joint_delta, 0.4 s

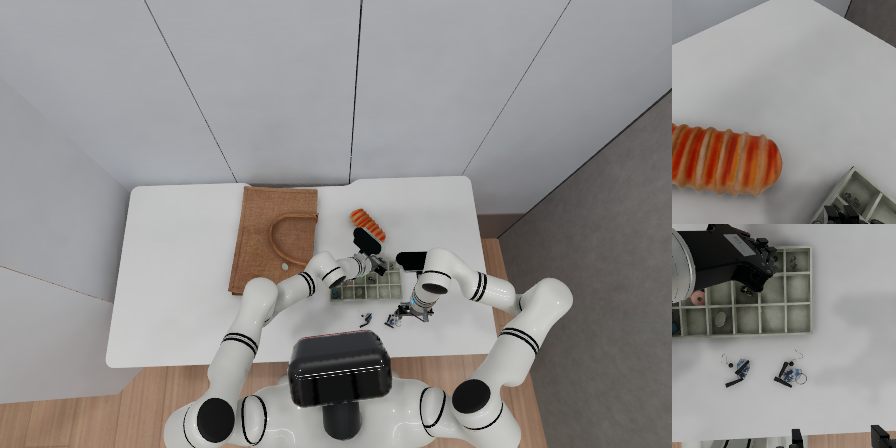R joints 49 73 -124 -114 81 98 73, 213 -203 181, -11 0 -99, 0 -100 0, 59. L joints -77 -121 151 37 -78 -26 -9, 397 -145 57, 28 -49 -82, -74 -66 14, 8. Camera 68 11 1303, 35 -1 -94, -4 -100 0

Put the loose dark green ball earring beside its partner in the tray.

L506463483443473524566492
